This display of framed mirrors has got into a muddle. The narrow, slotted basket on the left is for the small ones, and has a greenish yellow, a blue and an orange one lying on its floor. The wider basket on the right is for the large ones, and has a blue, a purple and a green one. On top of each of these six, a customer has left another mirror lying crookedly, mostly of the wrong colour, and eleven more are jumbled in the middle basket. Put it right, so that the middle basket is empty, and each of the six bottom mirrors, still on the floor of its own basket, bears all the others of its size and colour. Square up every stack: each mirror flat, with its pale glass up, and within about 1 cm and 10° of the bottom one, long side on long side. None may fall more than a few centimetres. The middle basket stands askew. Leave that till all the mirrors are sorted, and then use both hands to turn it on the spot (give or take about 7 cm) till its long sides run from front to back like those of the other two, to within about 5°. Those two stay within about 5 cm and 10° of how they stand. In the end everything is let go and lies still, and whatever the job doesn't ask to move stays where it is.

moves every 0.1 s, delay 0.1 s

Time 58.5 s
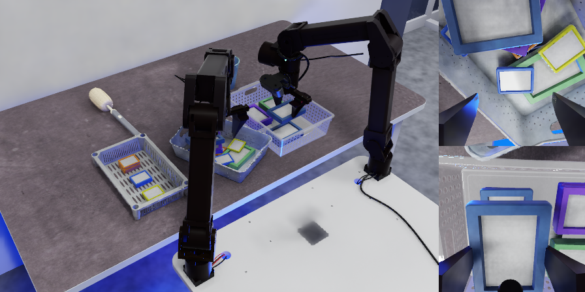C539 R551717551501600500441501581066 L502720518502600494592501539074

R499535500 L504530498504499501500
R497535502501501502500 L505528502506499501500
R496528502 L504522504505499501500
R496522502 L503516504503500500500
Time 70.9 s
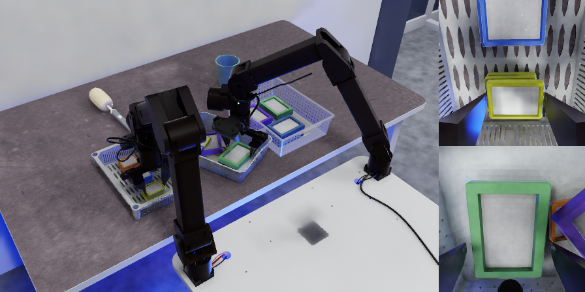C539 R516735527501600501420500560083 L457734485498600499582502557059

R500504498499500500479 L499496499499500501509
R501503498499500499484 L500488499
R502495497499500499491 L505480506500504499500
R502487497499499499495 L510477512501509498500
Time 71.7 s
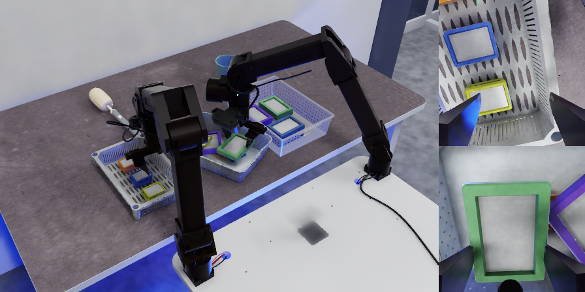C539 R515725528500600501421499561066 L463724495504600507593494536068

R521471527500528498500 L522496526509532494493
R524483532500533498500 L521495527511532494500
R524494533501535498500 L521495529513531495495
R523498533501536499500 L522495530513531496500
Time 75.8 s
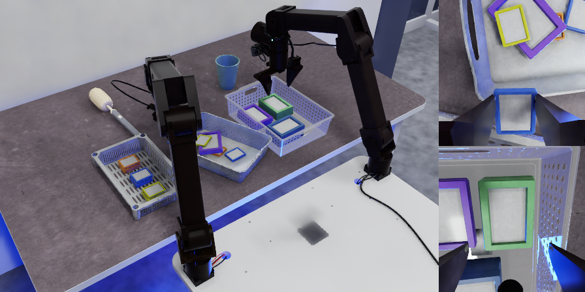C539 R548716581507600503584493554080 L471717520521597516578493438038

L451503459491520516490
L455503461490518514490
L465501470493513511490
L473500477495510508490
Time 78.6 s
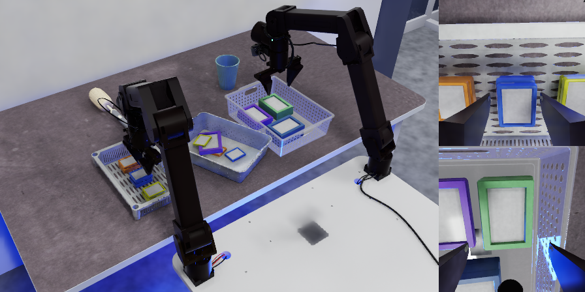C539 R548716582507600503584492554080 L448730502500600500559500419050

L526483517499473497506
L528490517498467496506
L528496518498463496507
L526498517498462496500
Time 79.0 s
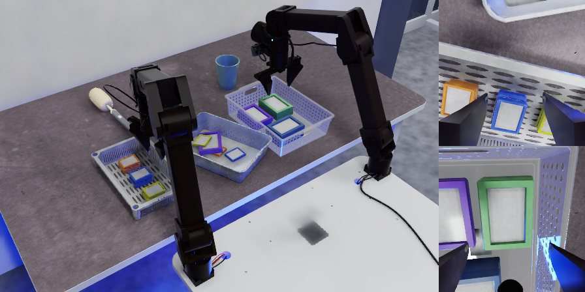C539 R548716582507600503584492554080 L457723509501600500580499440056

L524499517498461497505
L523500517497461497500
L523500517497461497505
L523500516497461497500
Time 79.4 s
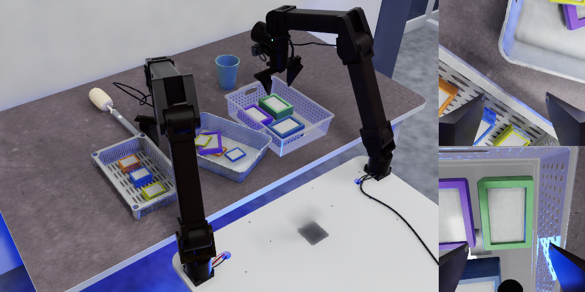C539 R548716582507600503584492554080 L466721516504600499598496482062

L522500516497461498506
L521500517497462498500
L521500517496462499506
L521500516496462499500
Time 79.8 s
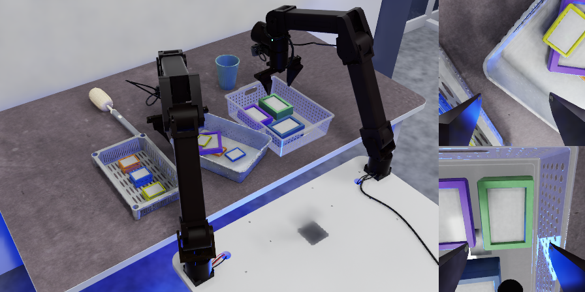C539 R548716582507600503584492554080 L475720523506600498596494527069

L522501516495462499505
L523501517495462499500
L524501518495461499500
L525500519495461499500
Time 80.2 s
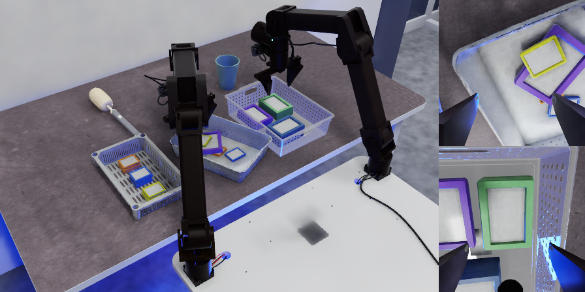C539 R548716582507600503584492554080 L484719530509600497575495566074

L523500519495466500500
L522501517495470500500
L512503508496481500500
L503505500496491501500
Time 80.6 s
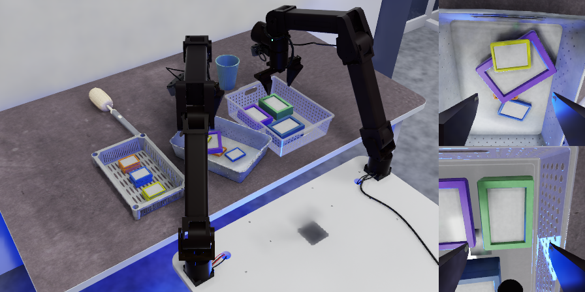C539 R548716582507600503584492554080 L493718537511599497545497589074

L496505499498496501500
L496505500
L496505500
L496503501
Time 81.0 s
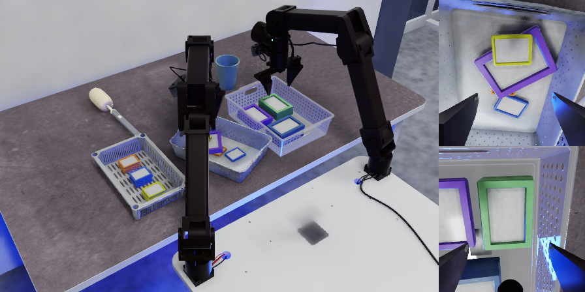C539 R548716582507600503584492554080 L494718537512599496540499592074

L496503501
L497503501
L498502500
hold
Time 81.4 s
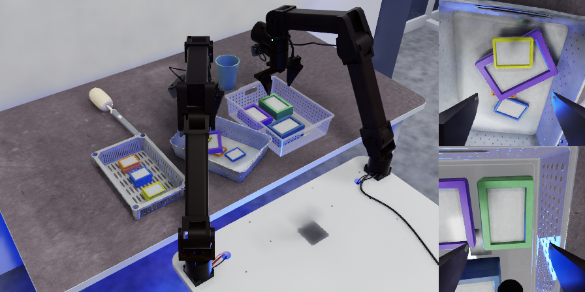C539 R548716582507600503584492554080 L493718537511599496539500592074

hold
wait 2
L496508502
L491516504499500500500
L488524507
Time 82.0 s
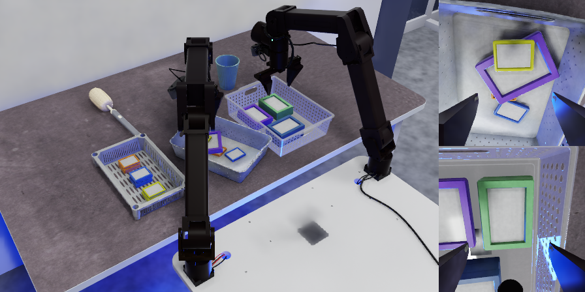C539 R548716582507600503584492554080 L492720537511599495539500592074

L488529507498501499500
L492527505
L495524503
R495499496500501500500 L500517503
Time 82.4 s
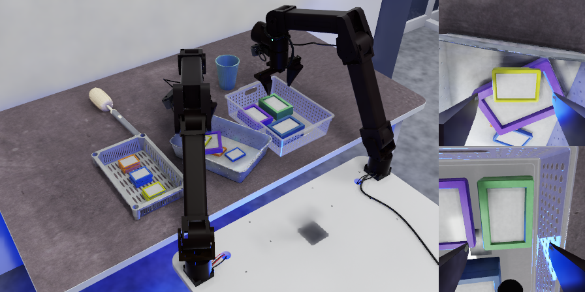C539 R548716582507600503584492554080 L488731539511599492538503592074

R490498491500502501500 L502513503
R486497488500503501500 L502508501501500499490
R484497487499504501500 L502505500500500499490
R482497485499505502500 L502501501501501499479
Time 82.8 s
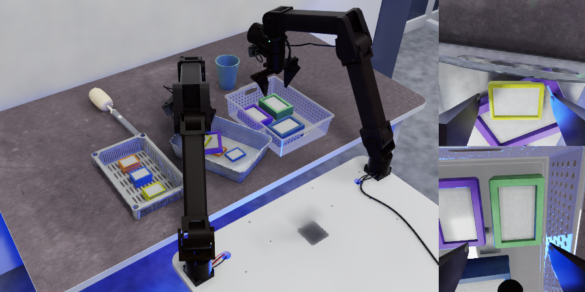C539 R545715579507600504585492552080 L488736539511599493539502592068

R480498482499505502500 L502499500500501499484
R477498479498506502500 L502492499500501500492
R475497478498507502500 L501485499500501500493
R473497475498509502500 L498476496500501500493
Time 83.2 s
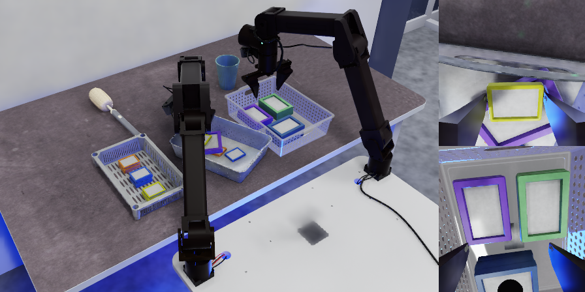C539 R537713572504600503588495547080 L488735540512599494538501592058

R470496473498510503500 L496470491500502500493
R466498470498512503500 L487470478500505500490
R464501468498513503500 L481471468502509501490
R460504464497514503505 L473481457503513502490
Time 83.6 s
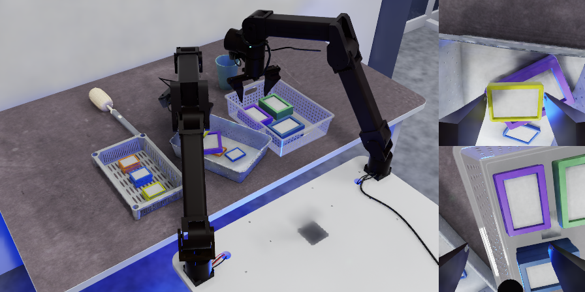C539 R525712562500600502593499537080 L485725534511599493541502591057

R458506462497515504505 L470488453505517503490
R457509461497515504500 L468492451505520503490
R456512462497515504500 L467492451506521504490
R460512467497513503500 L467493450505522504490
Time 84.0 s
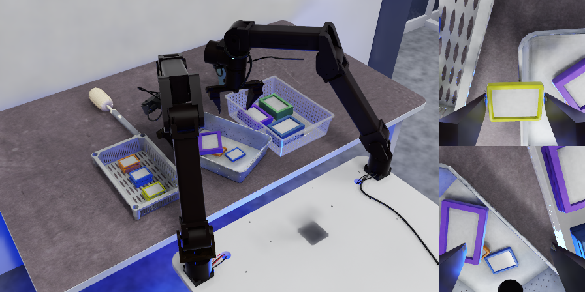C539 R509714547496600500598504521084 L474721514507599493558501582057

R465511471498511502500 L468493450505522504490
R476508479499509501500 L470493453504520503490
R484507484499506500500 L471493456504518503490
R493504493499504499500 L478494466504514502490
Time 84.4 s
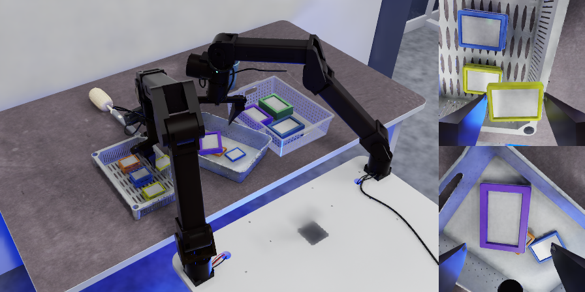C539 R496717537491600499599509510084 L462719494502600496574501567057

R499504498 L484495475503510502490
R502503499 L493496490502506501490
R501503500 L498497498502504500490
R501503500 L501498502502502499490
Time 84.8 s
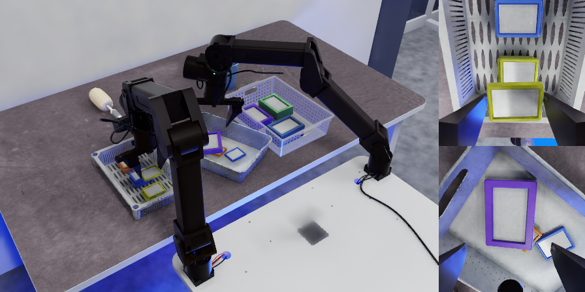C539 R495717536491600499599509507084 L456719485500600497580502559057

R501503500 L501498502
R501503500 L502497502
L502497502
L502498502
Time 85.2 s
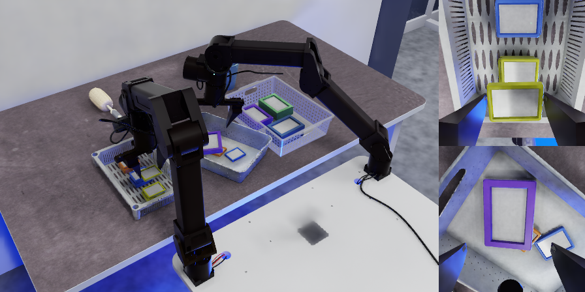C539 R495718536492600499599508507084 L456718484500600497581502559057

L501499502
hold
hold
hold
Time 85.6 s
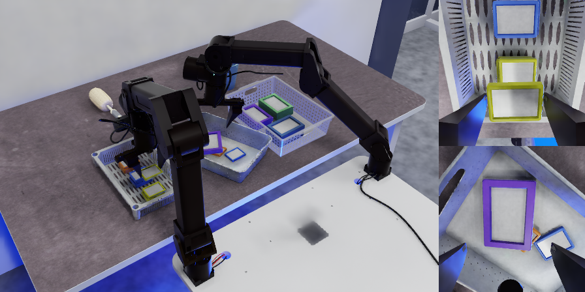C539 R495718536492600499599508507084 L456718485501600498581501558057

hold
R498509501501500497500 L500512501
R496518503503500495500 L500525502501500499490
R496528504506500492500 L500534502
R496530505509500492500 L499535503502500499490
R498527505507500493500 L499528503
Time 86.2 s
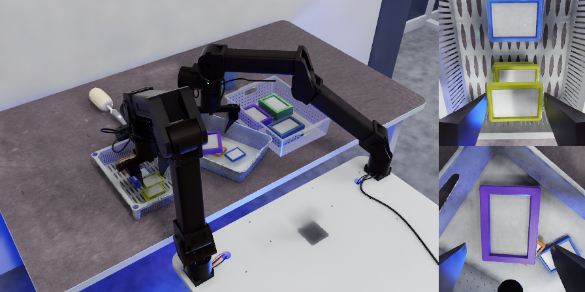C539 R493726537499600502600501507084 L456727485502600499581499558057

R499523505504500495500 L499521502
R500516504502501496500 L499512501500500500514
R500512504502501497500 L500506500499500499513
R502507503501500498491 L500497500499500499510
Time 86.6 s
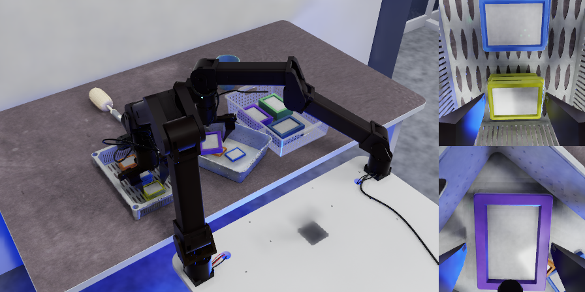C539 R493735538505600505600494507084 L456733486502600501581498558064

R502503503501500499491 L501491500
R500500503501500500479 L503487501
R499498502502500501484 L505485502499499500500
R499490501502500502491 L510485508499498500500
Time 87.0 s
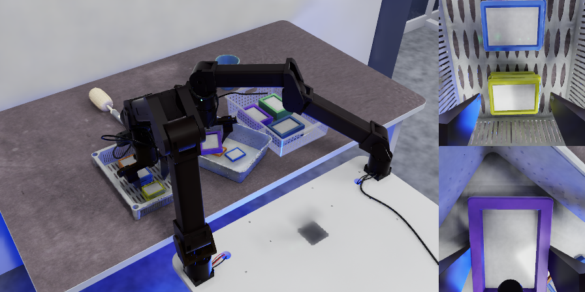C539 R493737538507600505600493506068 L456730486502600501581498558070

R499483501502499504495 L514485512499497500500
R498469501503499506495 L520488517499495499500
R496459501504500509495 L523492520498492499500
R508455509503495506505 L529495527497490499494
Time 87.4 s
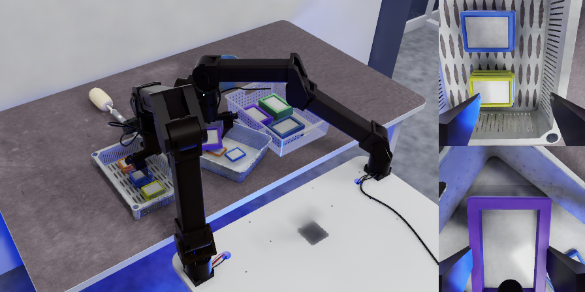C539 R493730538502600506600497506066 L462724493502600501580498560070

R519454517501491502500 L533495532497488500494
R537469533500485499500 L539496537497486500492
R550484542499480498500 L542496540497483500495
R551493547500476504500 L544496542497482500493
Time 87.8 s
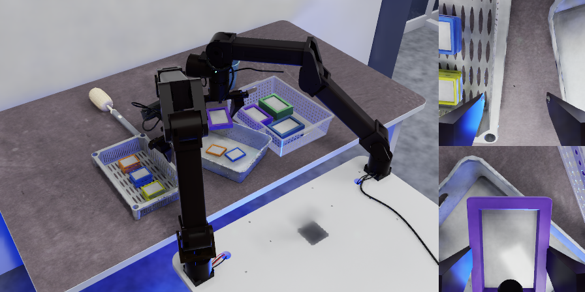C539 R503717546500600506598499517066 L475721507502600500571498570062

R547496547501473509500 L544496542496482500495
R543496545502474511500 L541497538496484500500
R539496543503476511500 L537498533495485500500
R530496533503481508500 L527499523496489501500
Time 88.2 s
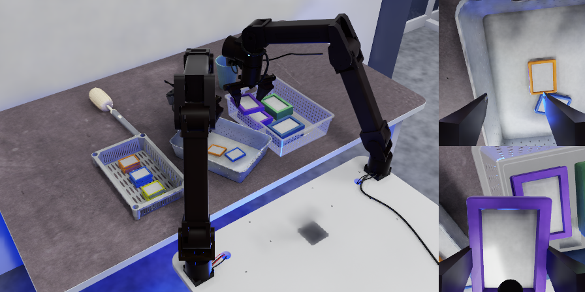C539 R524717563493600504590505543066 L491719525503600500558498582056

R521496525503486507500 L519501515496492501500
R508496512502491505500 L509502505496495501500
R499495504502495503500 L502504499496497501500
R495495500502497503500 L499505496497498501500
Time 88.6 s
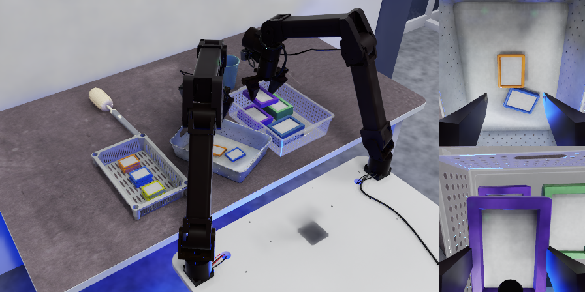C539 R533717572487599504584509554066 L498718532503600499551499586056

R496495500501498503500 L499505497
R496495501501499502500 L499505498
R496495501 L499504499
R497496501 L499503499
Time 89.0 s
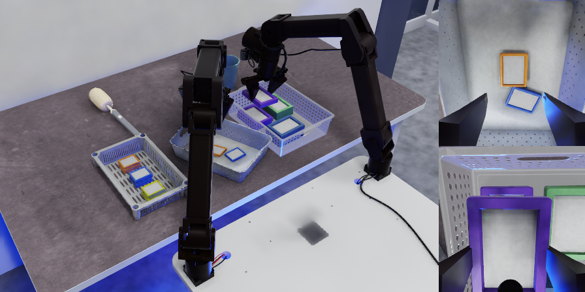C539 R532717572486599504583509556066 L498718531503600497550501587056

R498498499 L499502499
R499498500
hold
hold
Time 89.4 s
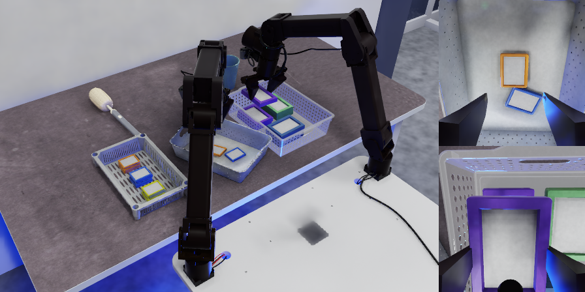C539 R532716572486599504582509556066 L498719531503600497549501587056

hold
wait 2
R497513500 L500510500499501499500
R495526500 L500520501499501497500
R494536500500499499500 L501531501498502494500
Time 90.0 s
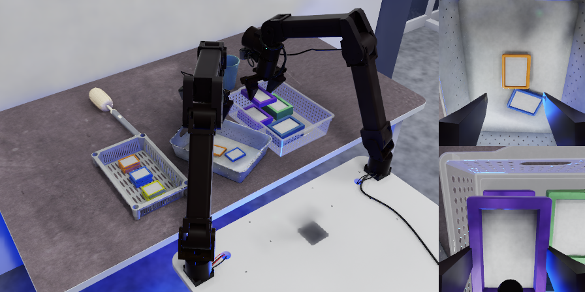C539 R531718572485599505582510556066 L498721531502600495549503587056

R494538501 L501534503498502491500
R495529502 L502531503499502493500
R497522502 L503527502500502495500
R498512501501500500514 L504519502501501497500
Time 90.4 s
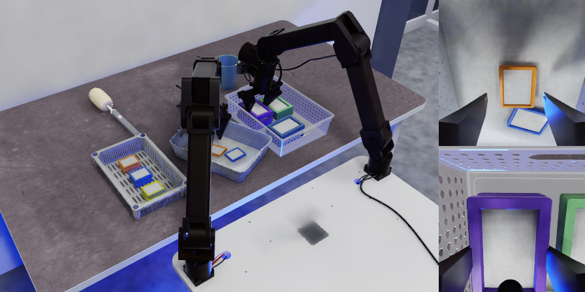C539 R529730572486599504582509557066 L498733531509599492551502586056

R500507500501500500511 L503514501
R502496499500501499507 L502509501501500498489
R504488499 L502506501500501498489
R506475499 L502503501500501498479
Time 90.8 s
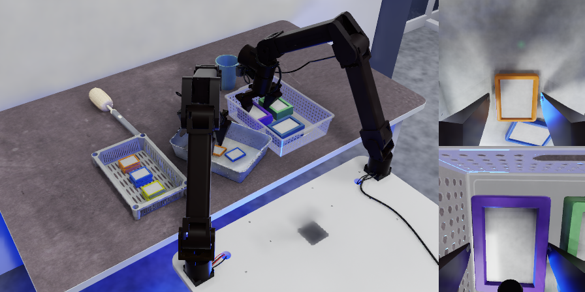C539 R529730572485599505581510557076 L498738531510599492551501586049

R508468498 L502501500500500499484
R509468497 L501491501501500499491
R510472497 L501483501501500499492
R508486498 L498470500501500499492
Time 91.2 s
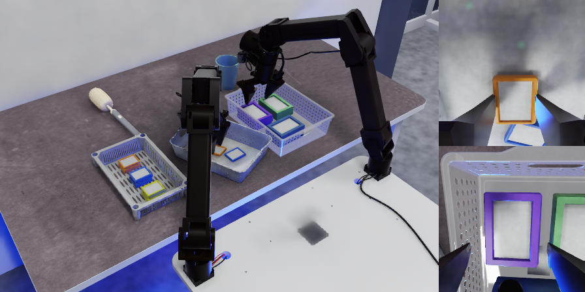C539 R530718571484599505581510557076 L498737531510599492551501586038

R506496499 L496461499500499499492
R504502499 L477460494500490500490
R504502500 L460465488499481502490
R503502500 L444477484498471503490
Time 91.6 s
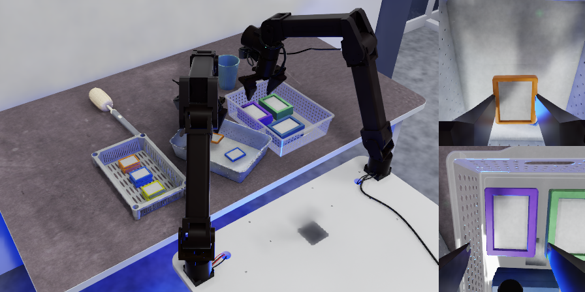C539 R531715571485599505582510557076 L494725531510599493545501589038

R503502500 L437487483498466505490
R503502500 L438494482499464505490
R502502501 L440495484500464505490
R501502501 L441494486501464505490
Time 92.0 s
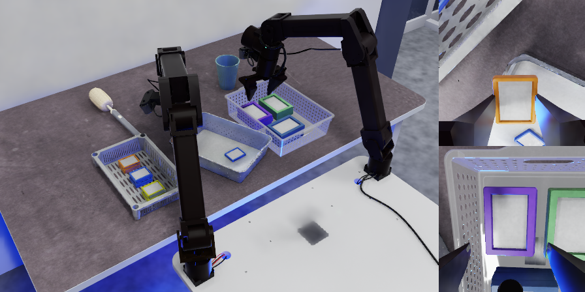C539 R531716571485599505582509557076 L471721524507600494505506600038

R501501500 L440494485501463505490
L439494484501465504490
L439494483502467504490
L450494487502475503490
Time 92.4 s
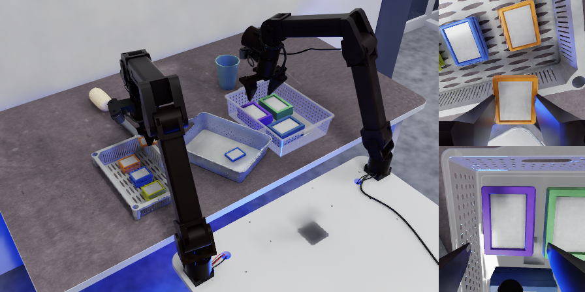C539 R532716571486599505582509557076 L448719518503600497460504592038

L462496490501483502490
L482498495500492501490
L494500497499497500490
hold
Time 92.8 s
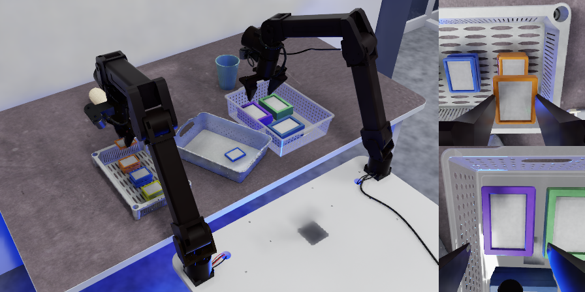C539 R532716571486599505582509557076 L435718515501600499443501582038

hold
hold
hold
L500512499
L500525499
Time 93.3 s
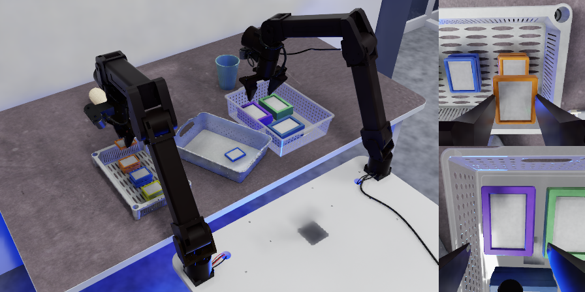C539 R532716571486599505582509557076 L435719515501600498442502582038

L499532500500500501490
L498531502
L497524503
L498519503
